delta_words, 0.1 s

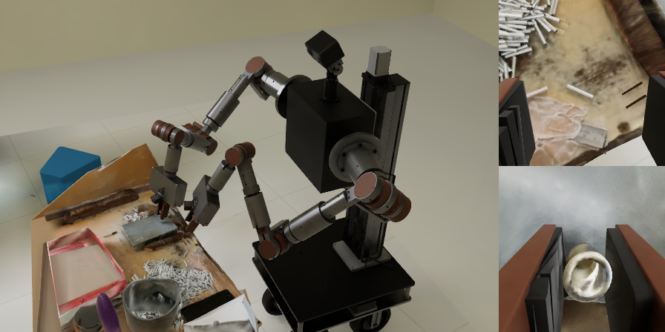R -300 1230 1514, -23 95 -21, -67 0 74, 14. L -186 1161 1375, -50 86 -5, -12 -1 99, 39. Base. Camera 1295, 0 56 83, 100 0 0

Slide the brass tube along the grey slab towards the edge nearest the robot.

R right 5 down 7 near 3 tipaway 0 close 4 L right 0 close 1 B500500500
